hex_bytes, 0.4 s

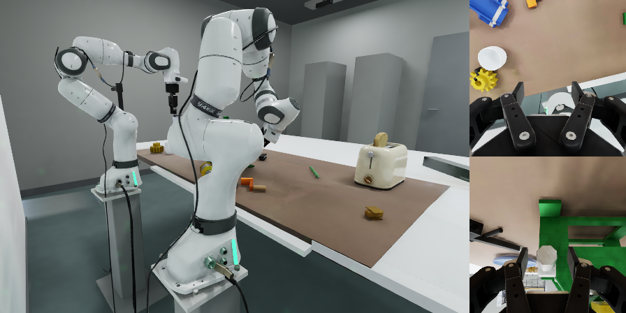R 91 239 1220, -46 71 54, -75 1 -66, 55. L -357 55 1420, -1 100 0, 41 0 -91, 67. Camera 327, 0 22 98, 100 0 0

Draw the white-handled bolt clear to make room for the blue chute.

8027FE7FE80080080060E80080080080080080038E
